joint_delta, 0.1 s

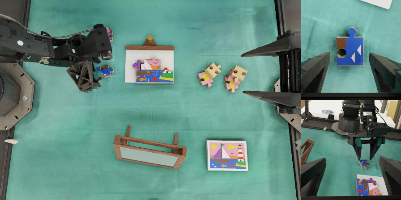R joints 1 -53 71 0 -15 -10, -3 -177 269, -2 100 -5, 99 3 16, 65. L joints 16 -6 53 1 21 -3, 83 164 36, 11 -36 -93, -95 -31 1, 47. Camera -133 8 664, 19 1 -98, 1 -100 0

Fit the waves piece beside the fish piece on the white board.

L499512505501482497500
